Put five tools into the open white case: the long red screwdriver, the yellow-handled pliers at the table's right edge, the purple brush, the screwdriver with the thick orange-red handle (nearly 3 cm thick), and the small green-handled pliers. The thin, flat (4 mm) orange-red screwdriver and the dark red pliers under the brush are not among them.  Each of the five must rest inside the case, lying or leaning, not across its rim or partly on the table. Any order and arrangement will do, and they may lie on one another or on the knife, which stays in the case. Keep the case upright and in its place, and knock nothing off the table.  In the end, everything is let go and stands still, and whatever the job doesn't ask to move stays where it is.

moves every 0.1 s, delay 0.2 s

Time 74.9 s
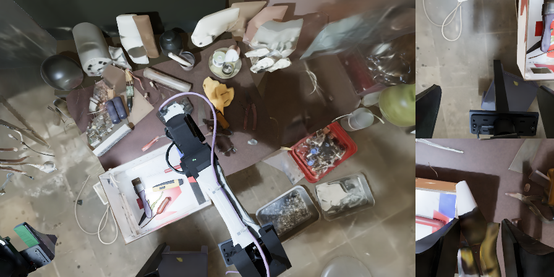C580 R478702284470579553582492557037 L395652211480587545592501538087

R445505451501460495490
R446514451501460495490
R447522453501460494490
R456545457501461493490
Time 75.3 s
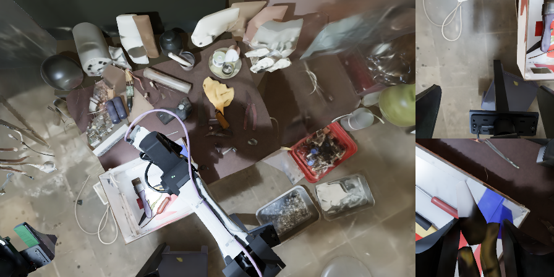C580 R459702271453579540554489584037 L395652211480587545592501538087

R463563461501463494490
R477574469501466495490
R489581473501469496490
R495578477501474496490
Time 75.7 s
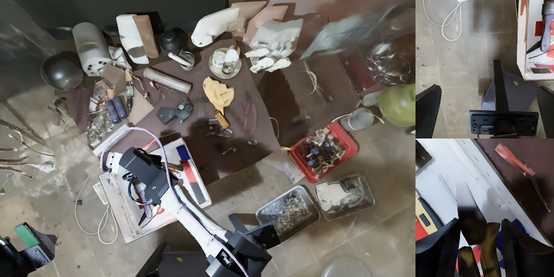C580 R444711259444580523520486597037 L395652211480587545592501538087

R496571480501477498490
R495559483502482500490
R495551484501486500490
R498543485500490500490
